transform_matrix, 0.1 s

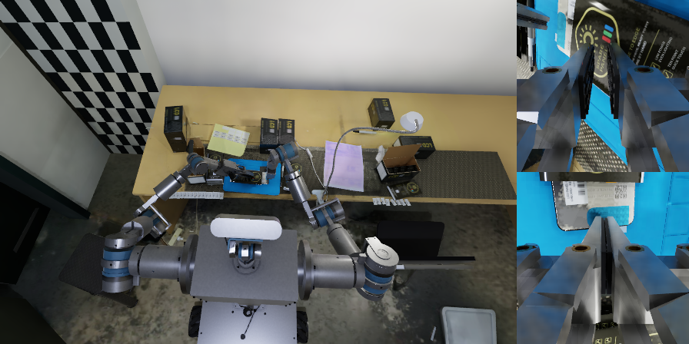R 535 -70 38, 26 2 -97, 97 -4 26, 0. L 538 31 33, 18 -69 -70, -19 68 -71, 10. Camera -129 -25 1307, 48 1 -88, 5 -100 2
right matrix: 0.028 0.966 0.258 0.535 0.999 -0.036 0.025 -0.070 0.033 0.257 -0.966 0.038; gripper: 0.000
left matrix: -0.965 -0.187 0.184 0.538 -0.263 0.678 -0.687 0.031 0.003 -0.711 -0.703 0.033; gripper: 0.010

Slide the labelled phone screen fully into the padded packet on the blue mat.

right matrix: 0.028 0.965 0.259 0.534 0.999 -0.036 0.026 -0.085 0.035 0.258 -0.966 0.028
left matrix: -0.965 -0.188 0.181 0.536 -0.261 0.684 -0.682 0.032 0.004 -0.705 -0.709 0.031
